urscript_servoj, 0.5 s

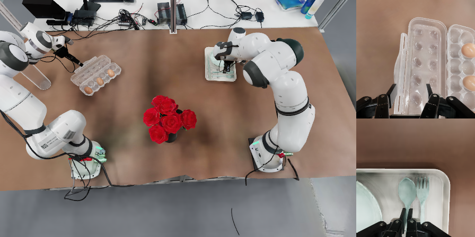R joints 56 36 -39 -117 35 140 89, 555 -355 31, -3 0 -100, -100 9 3, 7. L joints 45 35 -29 -106 -10 130 66, 606 650 88, 4 -42 -91, -63 -71 30, 55. Camera -301 24 1160, 40 -3 -91, -4 -100 1
servoj([0.9707, 0.6313, -0.6770, -2.0486, 0.6148, 2.4412, 1.5505]) # right
rq_move(234) # right
servoj([0.7777, 0.6060, -0.5025, -1.8542, -0.1675, 2.2721, 1.1462]) # left
rq_move(97) # left

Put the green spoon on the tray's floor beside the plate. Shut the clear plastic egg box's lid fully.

servoj([0.9559, 0.6646, -0.6684, -2.0165, 0.6349, 2.4559, 1.5370]) # right
rq_move(255) # right
servoj([0.7868, 0.6764, -0.5099, -1.7581, -0.1858, 2.2095, 1.1651]) # left
